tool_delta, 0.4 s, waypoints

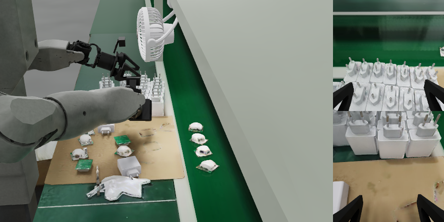R -102 614 1214, 1 60 80, 100 0 -1, 66. L -109 545 1423, 92 37 8, 8 0 -100, 89. Camera 678, 0 44 90, 100 0 0

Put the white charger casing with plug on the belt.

R497404489507499494502
